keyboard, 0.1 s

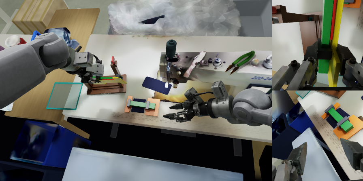R 16 719 256, -81 56 17, 47 45 75, 58. L -270 658 405, 14 96 23, -11 25 -96, 25. Camera 870, -15 88 45, 99 16 0

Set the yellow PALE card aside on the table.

R> a1 r1 w1 L> d4 f5 s5 x25
